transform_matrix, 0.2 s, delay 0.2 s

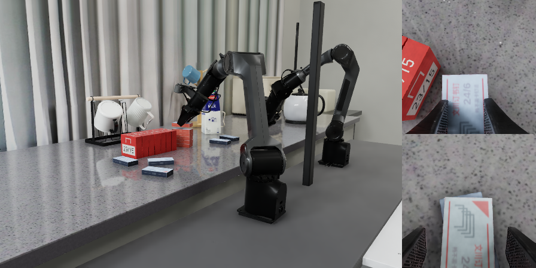R 334 -321 32, 59 -28 -76, -42 -91 1, 59. L 440 72 94, 57 21 -79, 33 -94 -1, 29. Camera -344 999 261, 59 -79 -17, -80 -60 1
right matrix: 0.689 -0.422 0.589 0.334 -0.316 -0.906 -0.280 -0.321 0.652 0.006 -0.758 0.032; gripper: 0.059
left matrix: 0.751 0.333 0.569 0.440 0.259 -0.943 0.211 0.072 0.607 -0.011 -0.795 0.094; gripper: 0.029

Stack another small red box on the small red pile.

right matrix: 0.685 -0.428 0.590 0.336 -0.321 -0.904 -0.283 -0.323 0.654 0.004 -0.757 0.030; gripper: 0.025
left matrix: 0.761 0.330 0.558 0.440 0.250 -0.943 0.217 0.072 0.598 -0.026 -0.801 0.085; gripper: 0.052
